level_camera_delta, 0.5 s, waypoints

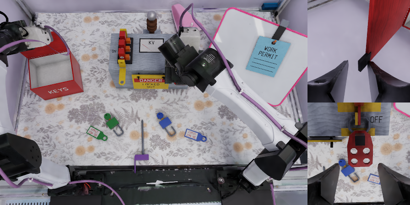R 90 674 311, 1 84 54, 100 0 -1, 61. L -459 621 420, -18 72 67, 18 69 -70, 28. Camera 893, 0 95 31, 100 0 0

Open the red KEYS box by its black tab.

R500500500501501500500 L497511516485500495499
